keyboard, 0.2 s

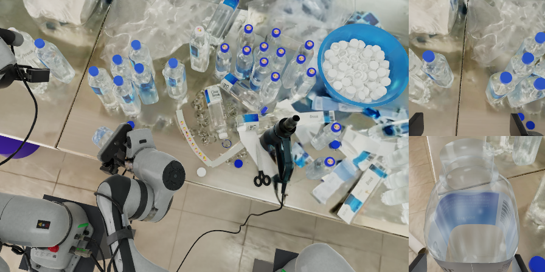R -289 1105 281, -62 68 38, 54 2 84, 89. L -423 820 404, 13 87 47, 97 -2 -22, 90. Camera 1217, 0 96 28, 100 0 0

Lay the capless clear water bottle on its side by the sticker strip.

-
